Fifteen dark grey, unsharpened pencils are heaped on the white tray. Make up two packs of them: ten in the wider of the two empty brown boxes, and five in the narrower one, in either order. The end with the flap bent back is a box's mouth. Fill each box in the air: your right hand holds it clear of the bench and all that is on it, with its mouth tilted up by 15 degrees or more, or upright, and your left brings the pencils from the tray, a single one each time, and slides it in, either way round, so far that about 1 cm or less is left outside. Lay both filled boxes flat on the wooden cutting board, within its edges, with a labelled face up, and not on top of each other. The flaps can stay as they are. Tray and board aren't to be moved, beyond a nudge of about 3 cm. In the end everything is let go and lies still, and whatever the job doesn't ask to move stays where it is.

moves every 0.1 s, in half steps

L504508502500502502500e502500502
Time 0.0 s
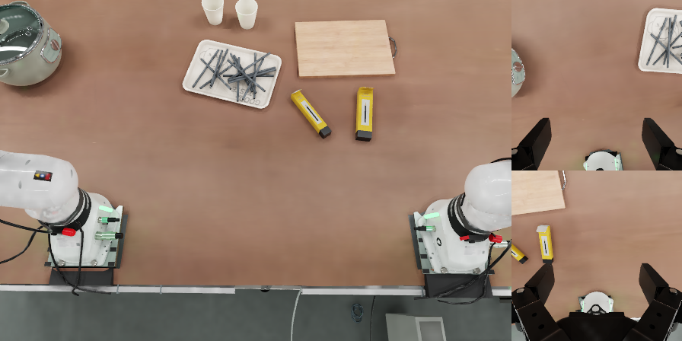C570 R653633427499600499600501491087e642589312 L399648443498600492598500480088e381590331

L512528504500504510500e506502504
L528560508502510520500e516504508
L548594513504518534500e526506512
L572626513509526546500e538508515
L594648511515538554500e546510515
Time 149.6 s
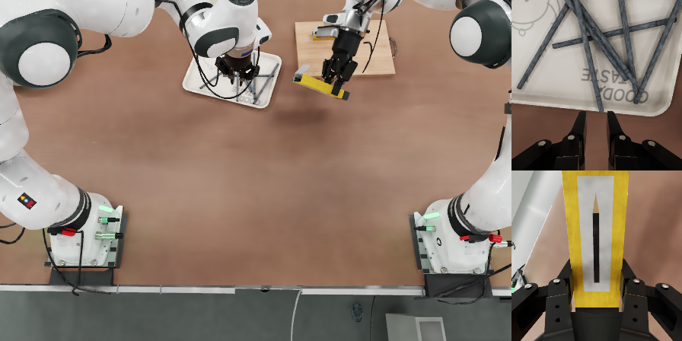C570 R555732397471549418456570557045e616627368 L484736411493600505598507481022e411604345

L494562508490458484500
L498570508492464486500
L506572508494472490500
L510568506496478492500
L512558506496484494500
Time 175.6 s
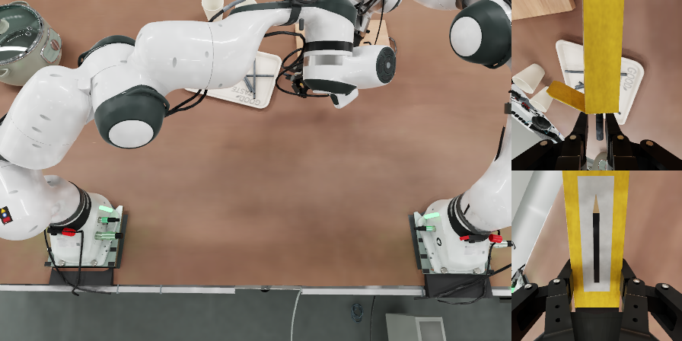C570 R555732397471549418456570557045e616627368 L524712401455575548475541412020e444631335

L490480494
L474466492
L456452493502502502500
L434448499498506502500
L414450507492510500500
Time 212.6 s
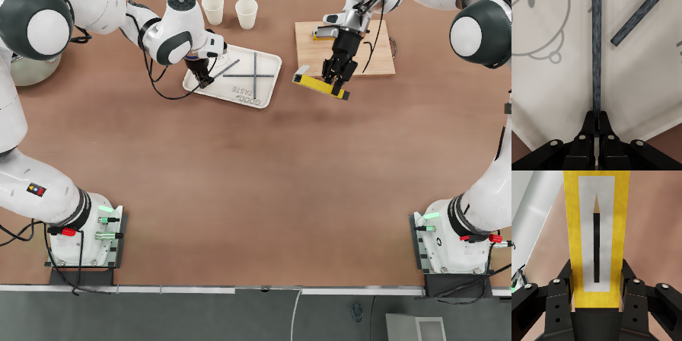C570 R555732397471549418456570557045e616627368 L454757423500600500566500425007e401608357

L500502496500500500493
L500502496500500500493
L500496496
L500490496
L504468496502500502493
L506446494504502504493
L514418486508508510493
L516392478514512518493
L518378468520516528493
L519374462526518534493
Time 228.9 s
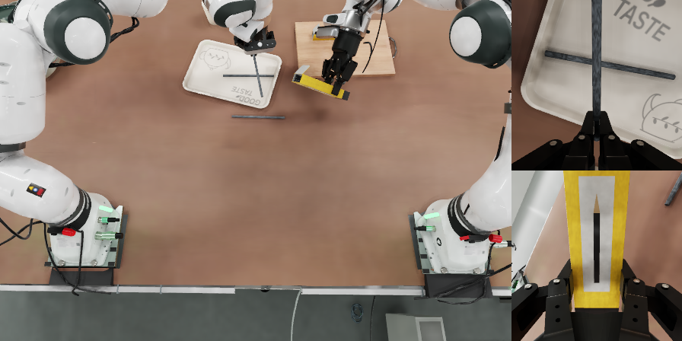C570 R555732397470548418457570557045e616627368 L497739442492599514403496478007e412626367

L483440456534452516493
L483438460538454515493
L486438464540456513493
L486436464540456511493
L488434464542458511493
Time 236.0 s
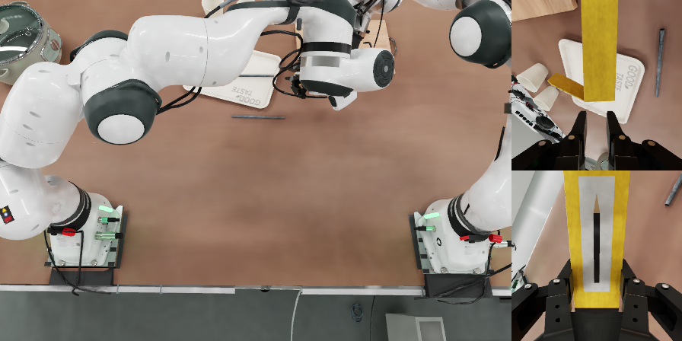C570 R555732397470548418457570557045e616627368 L524710400456575550474543414022e442627335

L500506502
L492498502
L474486500
L456472499
L430466503496498498500
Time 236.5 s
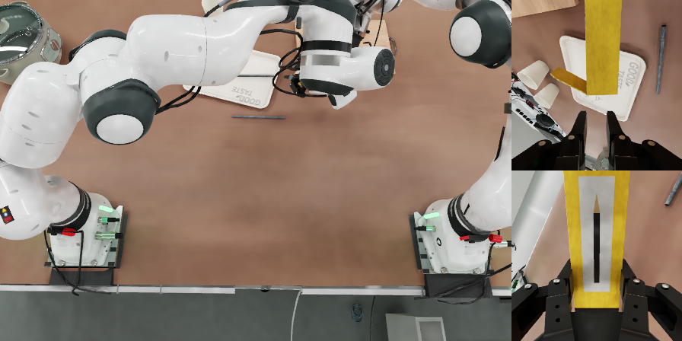C570 R555732397470548418457570557045e616627368 L522707400456574551474543414022e440626335

L408468507494496494500
L398488515488494486500
L392510515482490482500
L412522505482490482500
L424542507480488480500
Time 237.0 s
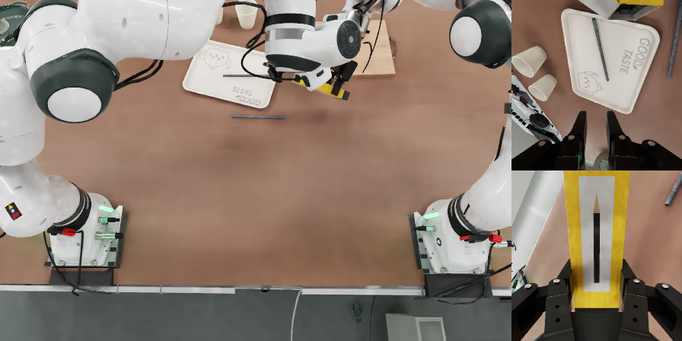C570 R555732397470548418457570557045e616627368 L507704408460578547478541412022e427611337

L436558507478488476500
L442568511476488474500
L442572519474488474500
L444572523472488472500
L448570525470490472500
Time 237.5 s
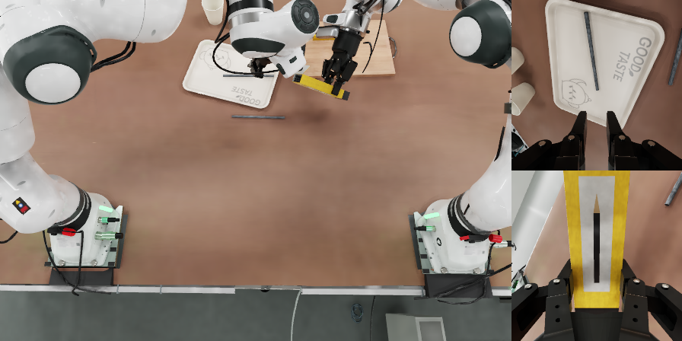C570 R555732397470548418457570557045e616627368 L495715415469588535488533406022e418607341

L464550512476494478500
L464548514476494478500
L468550514474496478500
L464556520472496476500
L472544514476496480500
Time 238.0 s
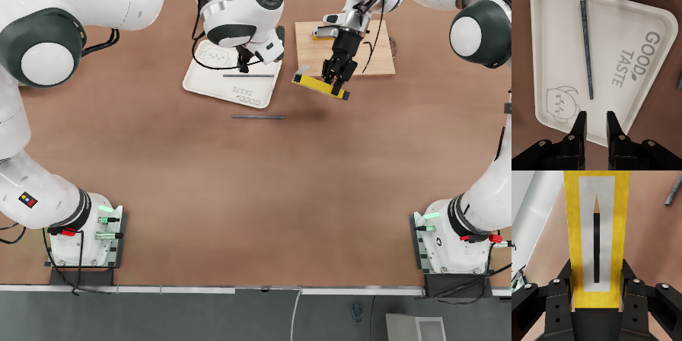C570 R555732397470548418457570557045e616627368 L486725422479595523494523403022e412606347

L472550518476496478500
L474556520474496476500
L474566526472496474500
L472578532472496474500
L476586534472496476500
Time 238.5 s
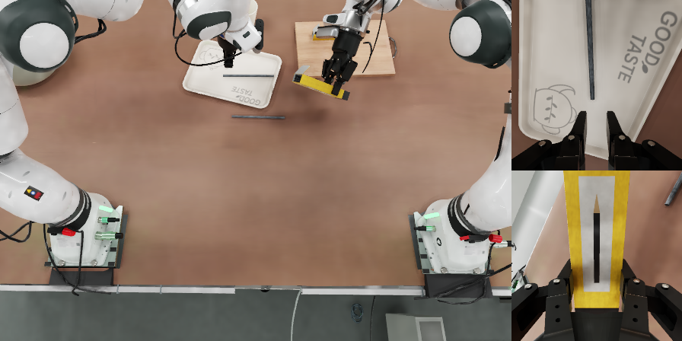C570 R555732397470548418457570557045e616627368 L477734429489599512497511401022e406608353

L490574524476496478500
L502574518480496480500
L512568514482498482500
L518554510486498486500
L524550508488498488500
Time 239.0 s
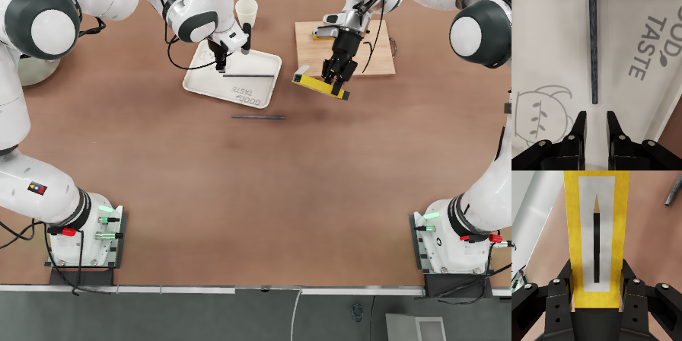C570 R555732397470548418457570557045e616627368 L471746432495600504497504400022e404613361

L528546508490496488500
L528542506492496490500
L526540506492496490500
L524536508494496492500
L522534510494496492500
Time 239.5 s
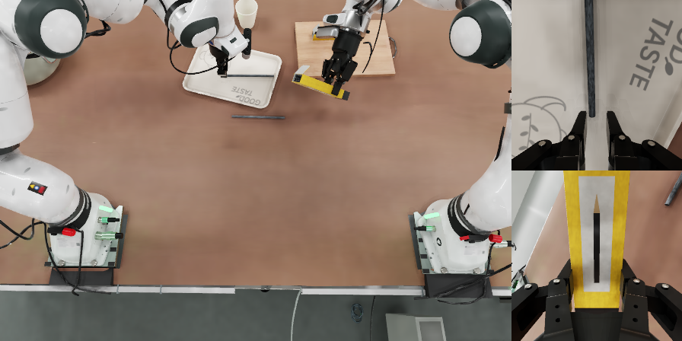C570 R555732397470548418457570557045e616627368 L472752431496600502497502400022e404616363

L520530510494496492500
L518530512496496492500
L516530512496498494500
L516526512496498494500
L516524512496498494500
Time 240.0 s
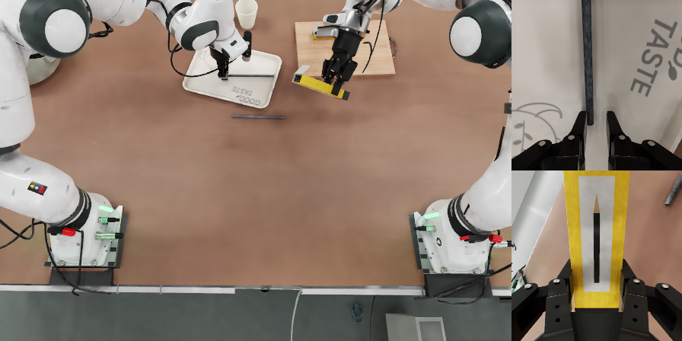C570 R555732397470548418457570557045e616627368 L473755431497600501498501400022e405618365

L516520514496498494500
L516516514496498494500
L514514514496498494500
L514514514496498496500
L514514512496498496500
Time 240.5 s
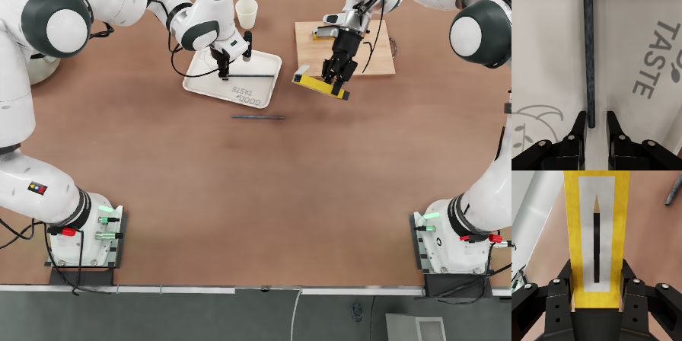C570 R555732397470548418457570557045e616627368 L473756432498600501498501400022e405618365

L514514510496498496500
L510512506
L508506500
L500500500500500500500
hold
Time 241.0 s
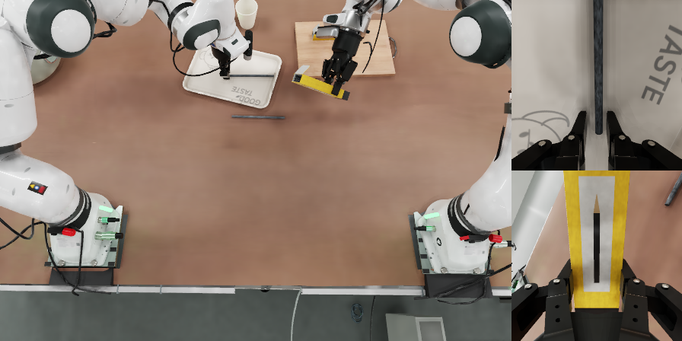C570 R555732397470548418457570557045e616627368 L474757433498600501498501400022e405620367

hold
hold
L500500500500500500478
L500500500500500500478
L500500500500500500480
L498500500500500500493
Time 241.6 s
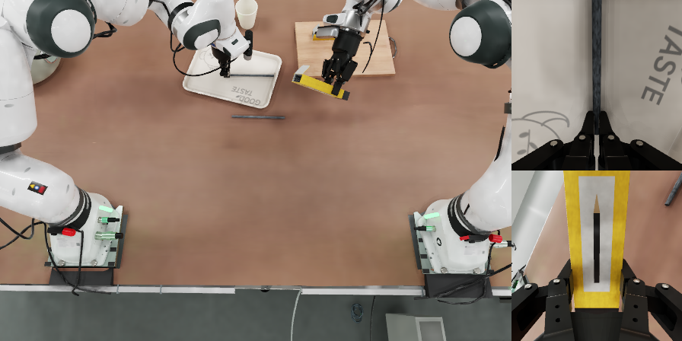C570 R555732397470548418457570557045e616627368 L474757433498600501498501400007e405620366

L500500500500500500493
L500500500500500500493
L500494500
L500488500
L500468496502500502493
L502448492504500504493
L504418478512500512493
L504392466518500520493
L503376448528500530493
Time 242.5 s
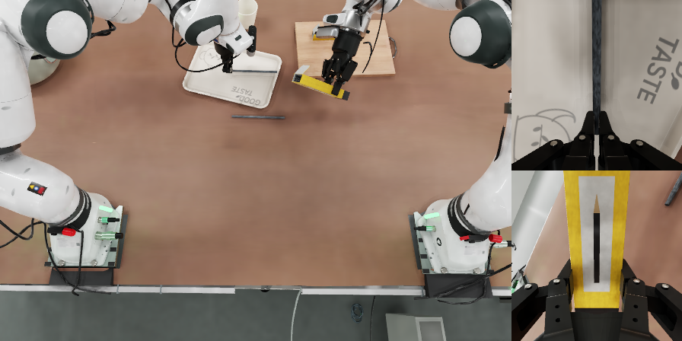C570 R555732397470548418457570557045e616627368 L477749433496600505496505400007e406617363

L499370436539500537493
L495374432545502543493
L491378432545502543493
L489380438545504541493
L489382444543506539493
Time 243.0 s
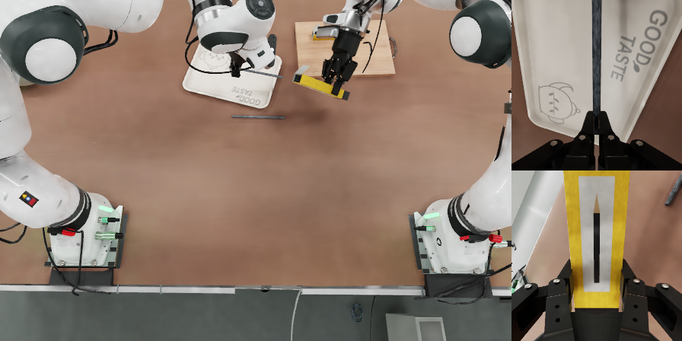C570 R555732397470548418457570557045e616627368 L482730421474593527488524404007e412606347

L489378446540506535493
L493372444536504532493
L497360442532502526493
L503350438528502520493
L513348440526502516493
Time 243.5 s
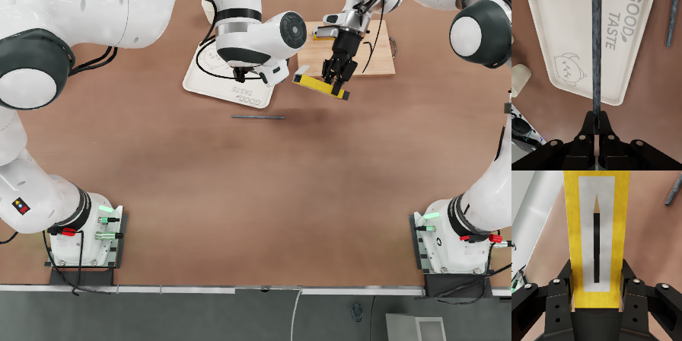C570 R555732397470548418457570557045e616627368 L484709408459582541478535409007e414601335

L519352440524502512493
L525376450520500510493
L527400460518500508493
L524434478514498506493
L518458492512498504493
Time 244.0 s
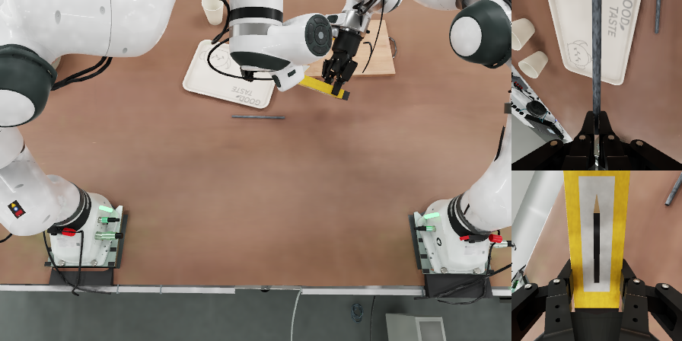C570 R555732397470548418457570557045e616627368 L490692399457577547474539412007e413598328

L514474500510498504493
L508482504510498504493
L506484506510498504493
L504484504510498504493
L502482504510498502493
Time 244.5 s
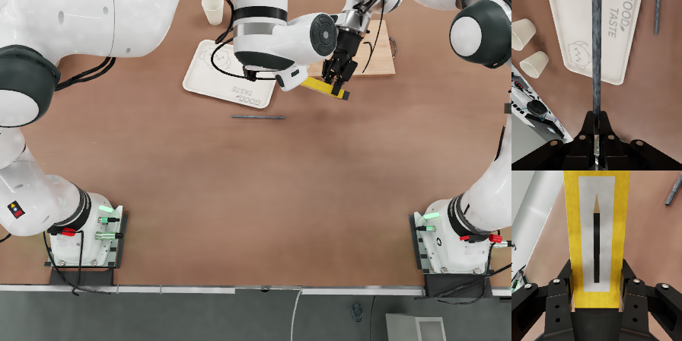C570 R555732397470548418457570557045e616627368 L491691399456577546475539411007e415599328

L502480504510498502493
L500480504510498502493
L500482504510498502493
L500490502508498500493
L500496500
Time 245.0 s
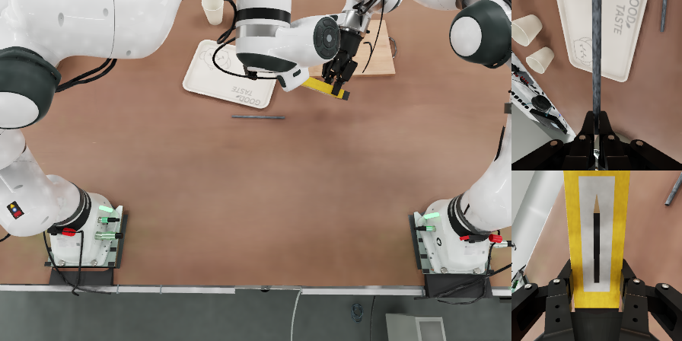C570 R555732397470548418457570557045e616627368 L492689399455575549475542413007e415599328

hold
hold
L496502502
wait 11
L506500500500500502493
L510504500
L516508502
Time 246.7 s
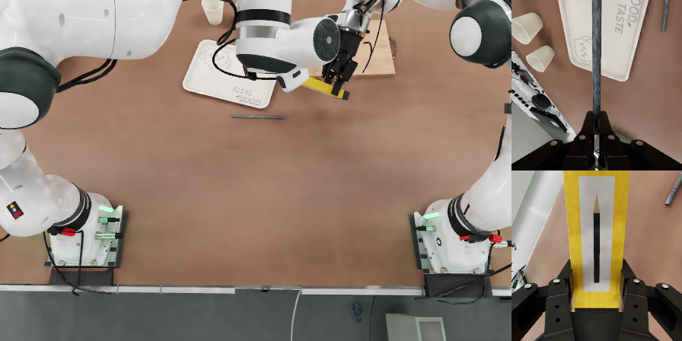C570 R555732397470548418457570557045e616627368 L491689399455574550475543413007e415599328

L524512502500500504493
L532514502
L534514502
L528510502
L526508504
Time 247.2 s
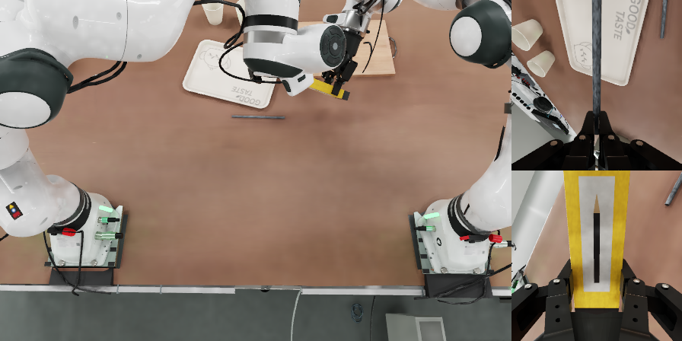C570 R555732397470548418457570557045e616627368 L495692399455574550473542413007e418601329

L524506504
L524506504
L518502502
L520504502
L524506502
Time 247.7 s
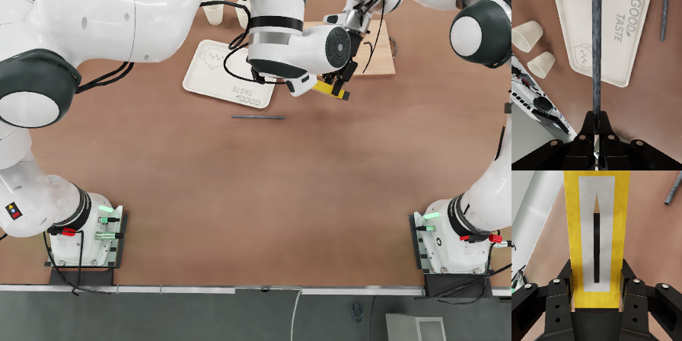C570 R555732397470548418457570557045e616627368 L496693399454573550474542413007e420603330

L522506502
L522506502
L520508500
L520508500
L520508500
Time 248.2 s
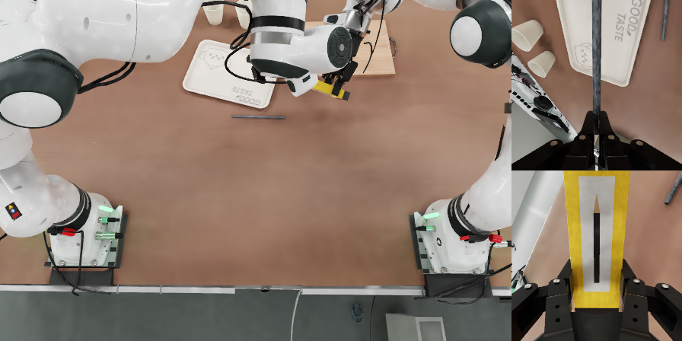C570 R555732397470548418457570557045e616627368 L497693399453573550474543413007e421603330

L520508500
L520508500
R496496500 L518508500
R494496500 L516508500
R492494500 L514508500
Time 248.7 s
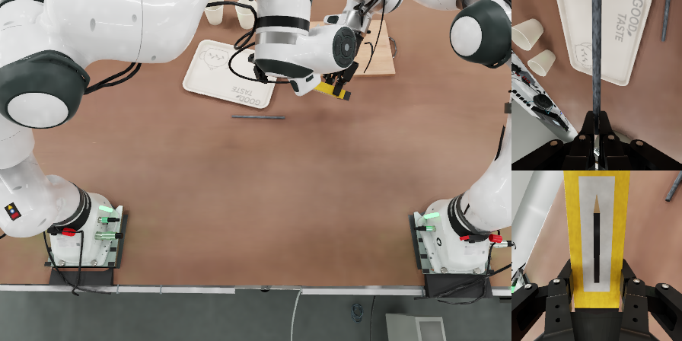C570 R556732397471549418457570557045e616627368 L498692399452572550474543413007e422604331

R492494500 L512508498
R492494500 L512508498
R492494500 L512510498
R492494500 L512510498
R492494500 L512510498
R492494500 L512510498
R492494500 L512510498
R492494500 L512508498
R492494500 L512508496
R492494500 L510508496
R492494500 L508506496
R492494500 L504504498
R492494500 L498500498
R492494500 L494498498
R492494500 L490494498
R494496500 L488494496
R496496500 L488494496
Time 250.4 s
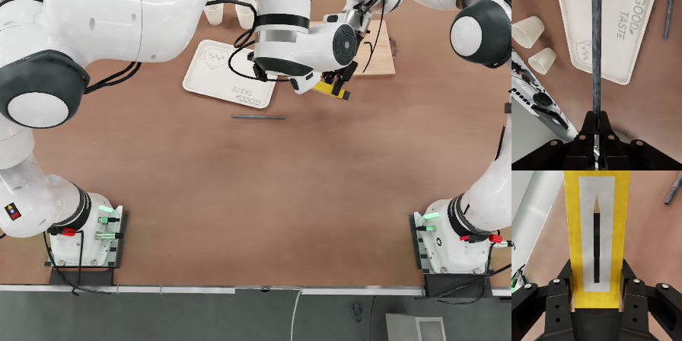C570 R555732398470549418457570557045e616627368 L497692400452572550475543413007e422604331

L488496494
L490498494
L490498492
L490500492
L492500492
L492500492
L492500492
L492500492
L492500492
L492500492
L492500492
L492500492
L492500492
L488496492
L486494492
L478490492
L472486490498504496493
R502504500 L470484490496504496493
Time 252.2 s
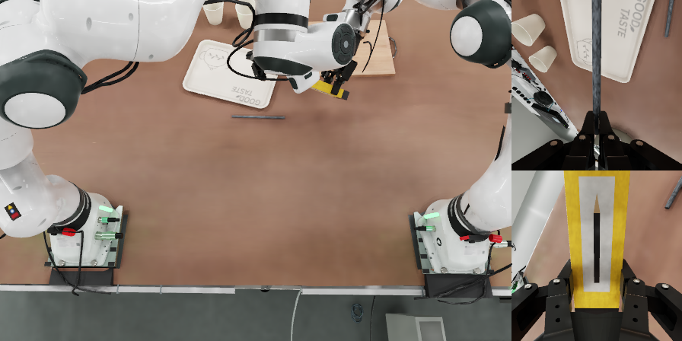C570 R554731397470548418456570557045e616627368 L496690400451572550475543413007e421604330

R506506500 L470486492496504496493
R508508502 L472488492496504496493
R510510502 L474492494496504496493
R510510504 L474492494496502496493
R510510504 L474492494
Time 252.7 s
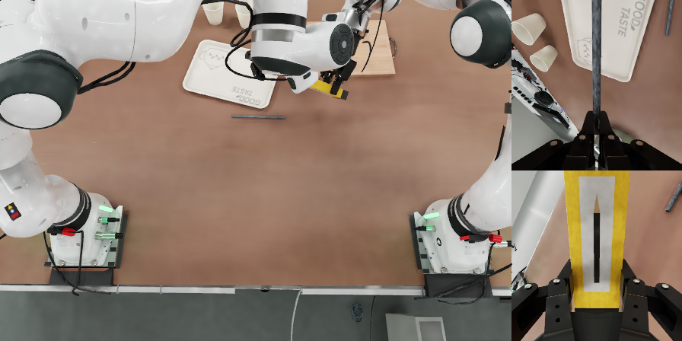C570 R554730397470547417456570556045e616627368 L496690400452572550475544414007e420603330

R510510504 L474492494
R510510502 L474490492
R510510502 L476490490
R510510502 L478490490
R510510500 L486494490
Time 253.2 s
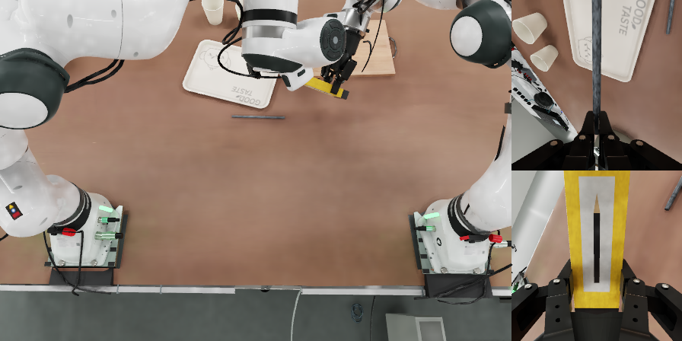C570 R554730398469548418457570557045e616627368 L493688400454573550476544414007e417600329

R508510500 L492502492
R506508498 L498508494
R504508498 L502510498
R504508498 L504508500
R502506500 L506504502
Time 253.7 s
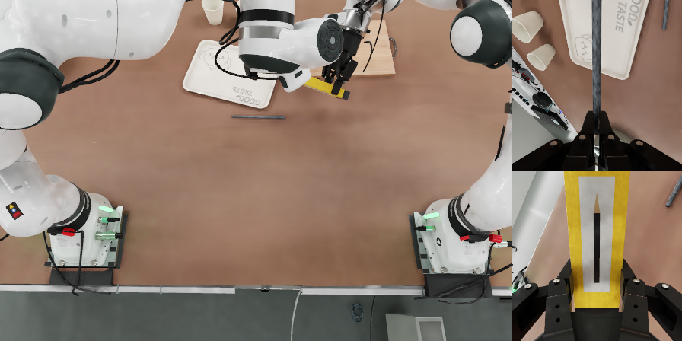C570 R555731397470548418457570557045e616627368 L492688399454573550475543413007e416599328

R500506500 L506504502
L506504502
L506504502
L506504502
L506502502
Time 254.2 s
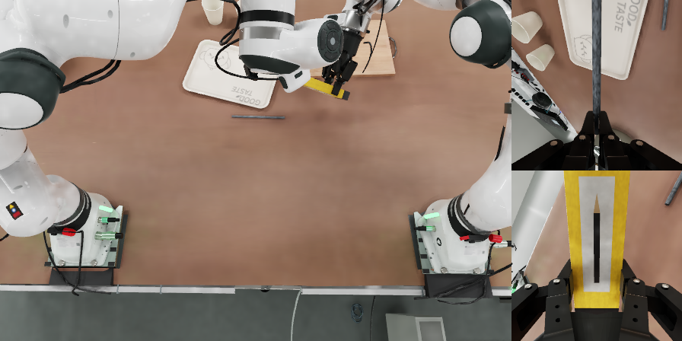C570 R555732397470548418457570557045e616627368 L492689399454573550475542413007e416600328

L506500502
L504498502
hold
hold
hold
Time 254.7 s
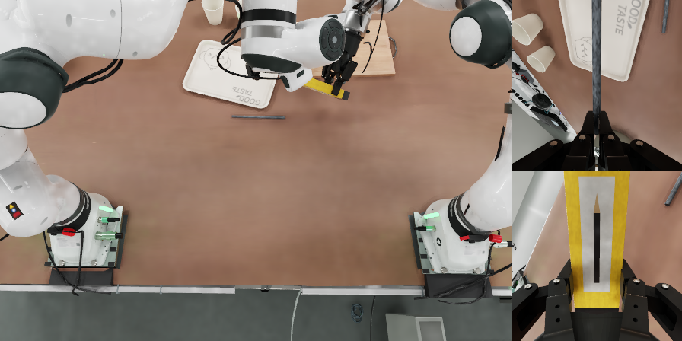C570 R555732397470548418457570557045e616627368 L493689399454574549475543413007e417600329

hold
L496498498
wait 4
L504500502
L508502502500500502493
L516506502
